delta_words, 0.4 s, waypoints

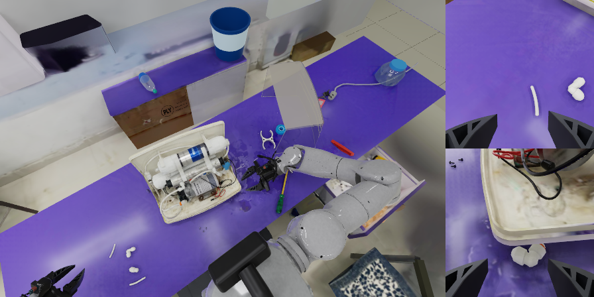R 114 976 322, -78 57 -27, -32 2 95, 50. L -516 876 -29, 22 72 66, 95 -2 -30, 49. Camera 1018, 0 89 46, 100 0 0

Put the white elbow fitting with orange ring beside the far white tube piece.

R left 5 down 3 away 10 tipaway 1 ccw 1 open 1 L right 0 open 1
